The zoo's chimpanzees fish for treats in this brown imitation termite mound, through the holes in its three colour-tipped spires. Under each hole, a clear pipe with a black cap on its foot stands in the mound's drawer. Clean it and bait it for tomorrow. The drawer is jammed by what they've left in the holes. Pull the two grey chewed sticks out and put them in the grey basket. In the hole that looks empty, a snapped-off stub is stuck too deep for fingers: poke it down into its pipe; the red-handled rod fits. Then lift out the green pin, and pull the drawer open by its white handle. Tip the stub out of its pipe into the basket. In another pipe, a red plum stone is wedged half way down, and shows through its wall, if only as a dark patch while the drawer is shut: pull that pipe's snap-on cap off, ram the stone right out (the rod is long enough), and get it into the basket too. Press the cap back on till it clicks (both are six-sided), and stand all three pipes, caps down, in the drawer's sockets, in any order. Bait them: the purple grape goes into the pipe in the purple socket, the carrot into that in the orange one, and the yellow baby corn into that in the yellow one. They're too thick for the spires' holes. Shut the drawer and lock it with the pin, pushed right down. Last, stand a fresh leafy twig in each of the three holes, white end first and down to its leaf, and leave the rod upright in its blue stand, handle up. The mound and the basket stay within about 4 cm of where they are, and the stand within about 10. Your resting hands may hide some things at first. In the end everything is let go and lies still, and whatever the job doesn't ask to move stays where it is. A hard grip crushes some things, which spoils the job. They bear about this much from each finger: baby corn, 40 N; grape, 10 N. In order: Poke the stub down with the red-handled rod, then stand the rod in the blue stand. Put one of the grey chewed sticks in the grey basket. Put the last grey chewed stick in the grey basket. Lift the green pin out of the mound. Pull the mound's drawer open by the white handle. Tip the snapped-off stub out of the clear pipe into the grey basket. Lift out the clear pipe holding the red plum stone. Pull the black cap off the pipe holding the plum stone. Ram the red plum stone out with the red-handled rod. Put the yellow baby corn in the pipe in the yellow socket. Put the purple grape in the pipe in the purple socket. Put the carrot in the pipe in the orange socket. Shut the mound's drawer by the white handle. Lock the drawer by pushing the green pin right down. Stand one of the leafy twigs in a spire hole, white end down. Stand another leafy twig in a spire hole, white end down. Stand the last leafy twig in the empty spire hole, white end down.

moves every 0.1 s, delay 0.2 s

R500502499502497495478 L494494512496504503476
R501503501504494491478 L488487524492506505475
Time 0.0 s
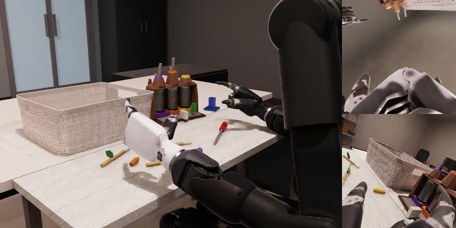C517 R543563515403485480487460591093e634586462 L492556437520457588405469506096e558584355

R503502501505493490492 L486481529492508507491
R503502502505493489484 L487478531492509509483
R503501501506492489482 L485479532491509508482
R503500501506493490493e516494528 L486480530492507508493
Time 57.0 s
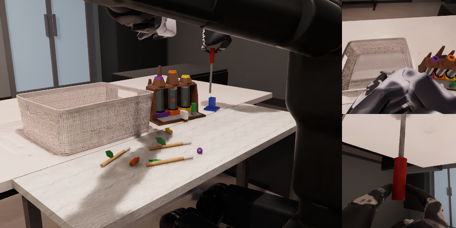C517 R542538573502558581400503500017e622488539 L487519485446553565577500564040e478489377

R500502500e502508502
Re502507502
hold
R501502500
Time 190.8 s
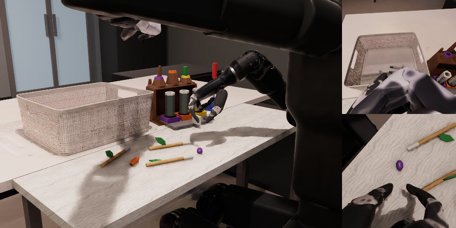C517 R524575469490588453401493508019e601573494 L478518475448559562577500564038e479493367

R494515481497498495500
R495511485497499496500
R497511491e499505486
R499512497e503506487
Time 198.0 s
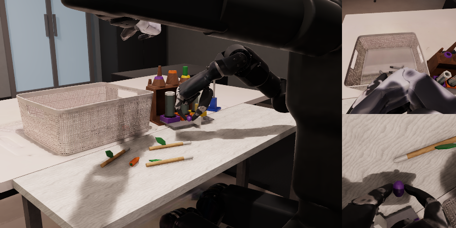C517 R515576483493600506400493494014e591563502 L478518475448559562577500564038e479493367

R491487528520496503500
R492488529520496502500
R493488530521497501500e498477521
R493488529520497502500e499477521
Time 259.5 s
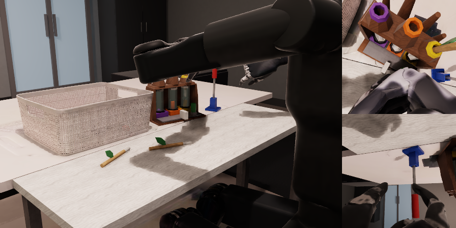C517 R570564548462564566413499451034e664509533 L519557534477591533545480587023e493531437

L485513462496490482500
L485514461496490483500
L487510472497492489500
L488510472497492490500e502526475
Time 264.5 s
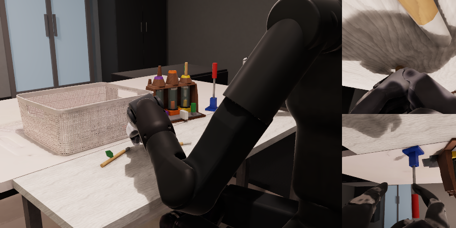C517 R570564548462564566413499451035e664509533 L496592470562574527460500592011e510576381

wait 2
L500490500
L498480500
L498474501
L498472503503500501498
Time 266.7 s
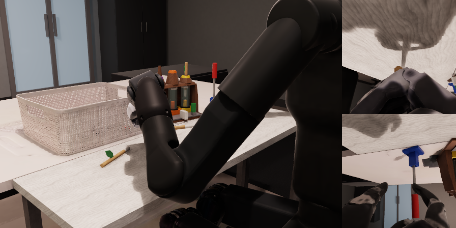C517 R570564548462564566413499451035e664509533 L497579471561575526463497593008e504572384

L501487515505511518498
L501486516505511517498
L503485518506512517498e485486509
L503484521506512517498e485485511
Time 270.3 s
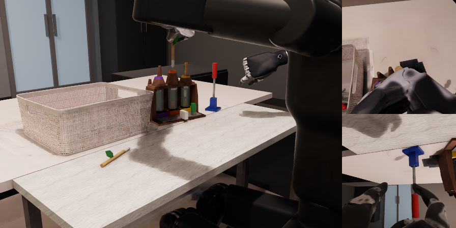C517 R570564548462564566413499451035e664509533 L505526548459569559582500558008e494498442

L501503501
L501503500e502496501
L501503500
L501502500
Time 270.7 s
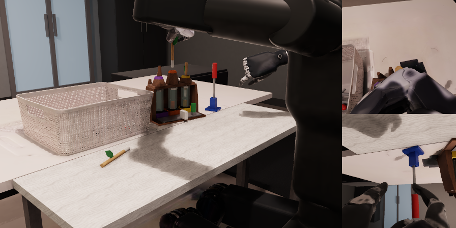C517 R570564548462564566413499451035e664509533 L505526548458569559581500558008e494498442

hold
hold
hold
hold
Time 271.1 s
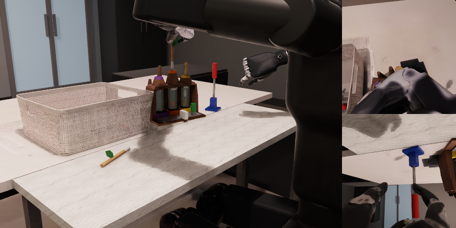C517 R570564548462564566413499451035e664509533 L505527548458569559582500558008e494498442

hold
L501502499
L502504499
L501506499
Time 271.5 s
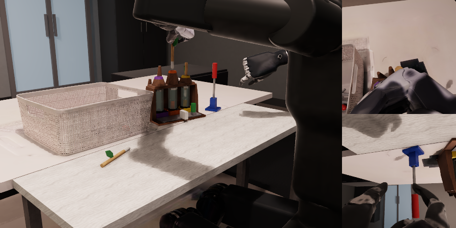C517 R570564548462564566413499451035e664509533 L505527548458569559582500558008e494498442

L500507499
L498509499e501495501
L498509499e502494501
L498508499
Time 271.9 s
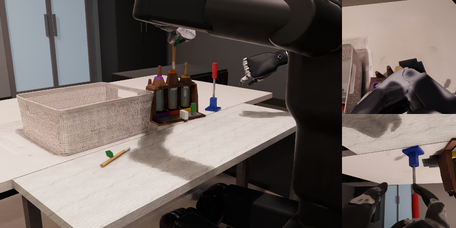C517 R570564548462564566413499451035e664509533 L506528548459569560582499557008e494498442

L501506500
L501504500
L501503499
L500502499
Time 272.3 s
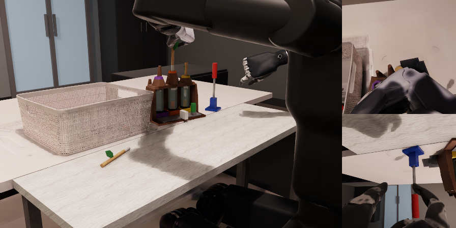C517 R570564548462564566413499451035e664509533 L505530548458569559581500558008e495497443

L499502499
L499502499
L499502499
L500502499
L500502499
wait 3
L500510500
L499517500
L498524500
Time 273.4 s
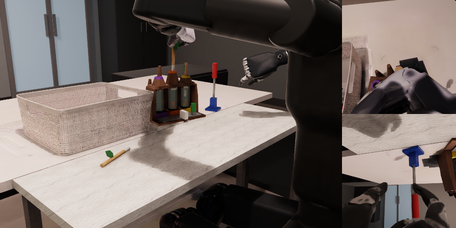C517 R570564548462564566413499451035e664509533 L506530548458569559582500558008e494498443

L498523501
L499522501
L499518500
L499514501
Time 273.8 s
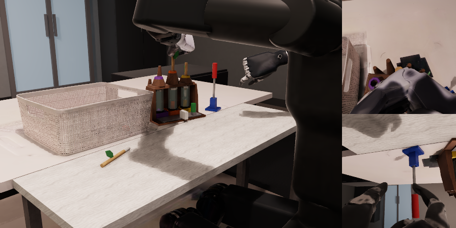C517 R570564548462564566413499451035e664509533 L505539548458569559582500558008e494502443

L499509500
L499507500
L499507500
L498508501
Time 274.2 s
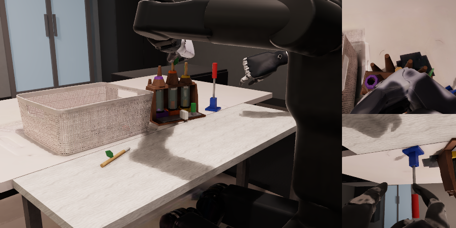C517 R570564548462564566413499451035e664509533 L505543548459569559582500558008e494506444

L499509501
L499509501
L499507500
L499503500500500501526
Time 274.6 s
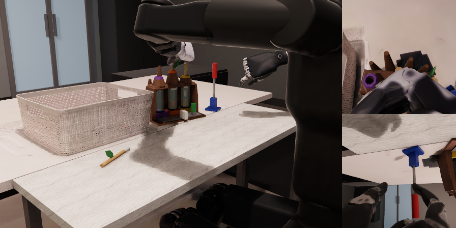C517 R570564548462564566413499451035e664509533 L505546548459569559582500558008e494507444

L499501501500500501526
L498500501500500501513
L499498501501500500505
L499498501
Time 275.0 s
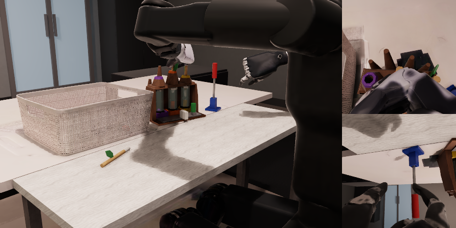C517 R570564548462564566413499451035e664509533 L505548548458569559582501558020e494508444

L499498501
L499498501
hold
hold
hold
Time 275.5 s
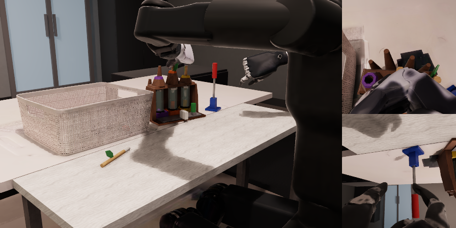C517 R570564548462564566413499451035e664509533 L505548548458569559582501558021e494508443

hold
L505487492
L510475483
L509476478501498496500
L501480477502494492500
L495493475501490488506
L493502474501489485506
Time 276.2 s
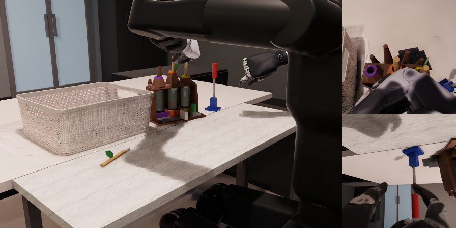C517 R570564548462564566413499451036e664509533 L509542542460570559581498558021e491505439

L491505474501489484505
L490507474501488483500
L489508473501488483505e486529472
L489509472500488483505e488534471
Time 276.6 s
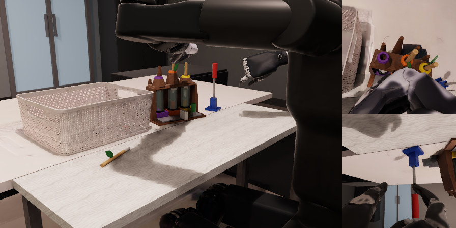C517 R570564548462564566413499451036e664509533 L507541534465576556570481569023e485508430

L488511471500488482505
L487512471501488482500
L486513470501488483500e495537469
L486514469500488483500e498541469
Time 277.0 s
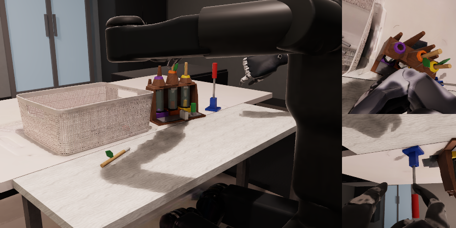C517 R570564548462564566413499451036e664509533 L503542524475581553552466578025e481518420

L487515469500488482500
L486515468500488482500
L486514468500488483500e504536469
L485514468500488483500e508540469
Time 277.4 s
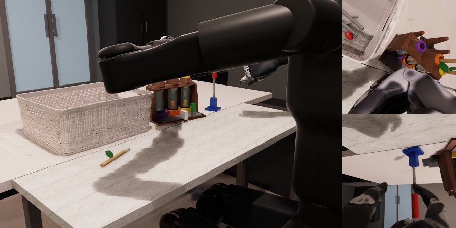C517 R570564548462564566413499451036e664509533 L499546514485585551530454584026e480531410

L486516468501488482500
L486518467500488482500
L487517468500489482500
L489516469500489481500e520540474
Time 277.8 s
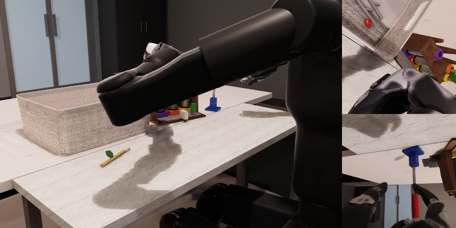C517 R570564548462564566413499451036e664509533 L493549503496585552505448586026e482543399

L488516468500488481500e524542476
L487516468501488481500
L490516469501489482500
L489516468500489482500
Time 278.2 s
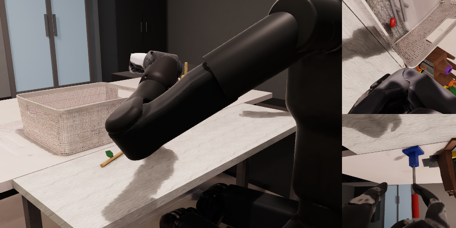C517 R570564548462564566413499451036e664509533 L486553491507584553479449583026e488554389

L488516469501489482500
L488515469501489482500
L488516469501489481500e531529491
L489515469502488482500e531527495
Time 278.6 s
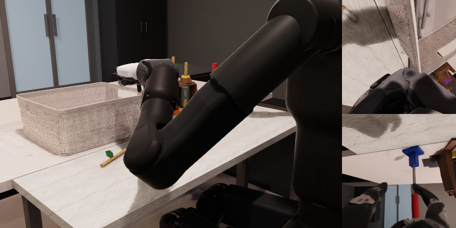C517 R570564548462564566413499451036e664509533 L481558479517581556456455578026e497565383

L489516470502488482500
L488517470501489482500
L486516469501489482500
L486516469502488482500e524517504
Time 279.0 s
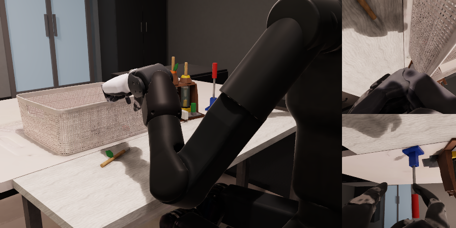C517 R570564548462564566413499451036e664509533 L476563468525574562435466568026e507574380

L485519470502488483500e524515504
L486521472502489484500
L491516480501493489500
L493517483500495491500e513508507
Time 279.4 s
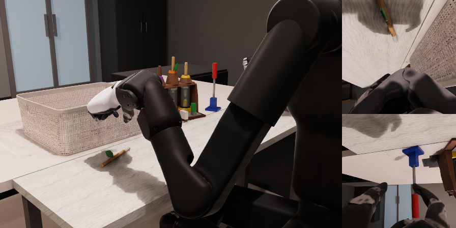C517 R570564548462564566413499451036e664509533 L469569456531566569419481555026e515579381

L493517486499495492500e515509512
L493517487500494492500
L496513491500496494500
L499513494498497496500
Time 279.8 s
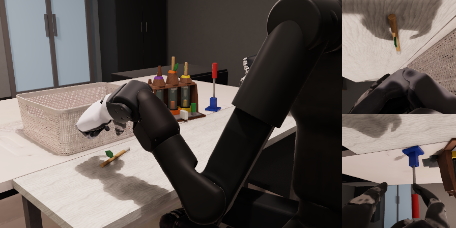C517 R570564548462564566413499451036e664509533 L465575450532562572412490547026e519582382

L501512498498498498500e511506515
L502511500498499499500e513507519
L504509503499500498500
L502507503499499499500
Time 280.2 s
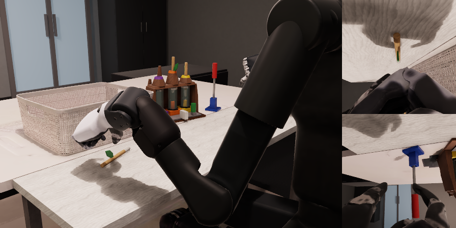C517 R570564548462564566413499451036e664509533 L464580447530563572410495543026e522584384

L501507501
L502507501498500500500
L501505501e507503514
L501503501e506503513
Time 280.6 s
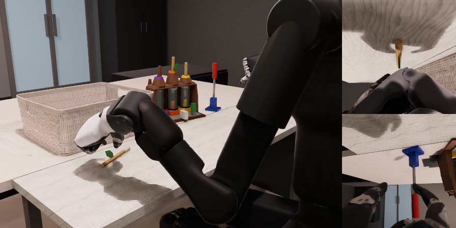C517 R570564548462564566413499451036e664509533 L464582447529563572409497541026e525585387

L503501503
L502499501
hold
hold
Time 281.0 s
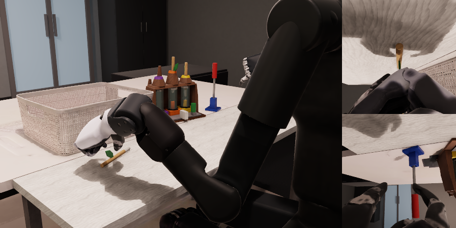C517 R570564548462564566413499451036e664509533 L464584447529564571409497540026e527586390

hold
hold
L501508502
L501517502
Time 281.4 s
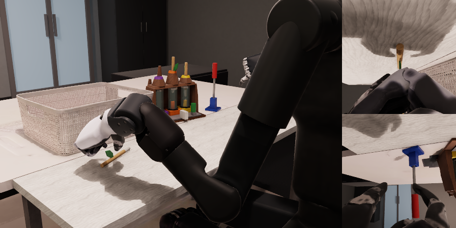C517 R570564548462564566413499451036e664509533 L464584447529565570409497541026e527586390

L501520502
L502520500
L501514500
L501509499
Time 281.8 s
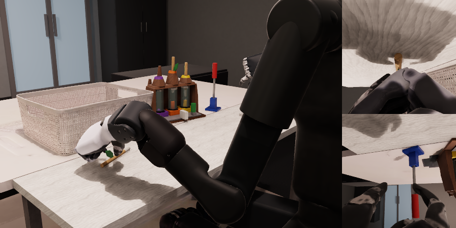C517 R570564548462564566413499451036e664509533 L464588448529565570409496541026e529587390

L501506500
L501506500e505502505
L501504500501500500471e504501505
L500502500501500499471
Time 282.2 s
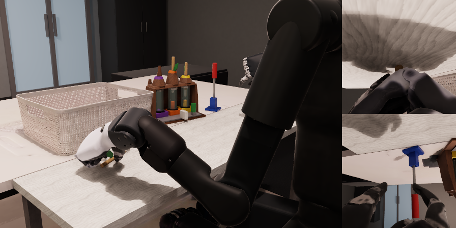C517 R570564548462564566413499451036e664509533 L464591448529565570409497541026e531587390

L499501499500500499492
L499501499
hold
hold
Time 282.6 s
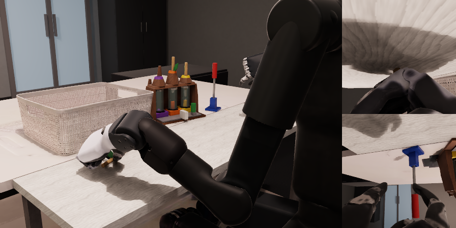C517 R570564548462564566413499451036e664509533 L465592448530564571409497542008e532587391

L498490499
L497479498500499501499
L497472499
L496469499
L497480500
L497490500
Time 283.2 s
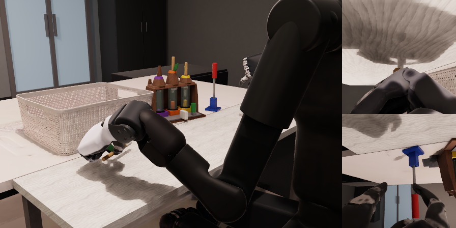C517 R570564548462564566413499451036e664509533 L465587448531564570409498542008e529587392

L498497500
L499498499
L499498499
L499498499
L499498499
hold
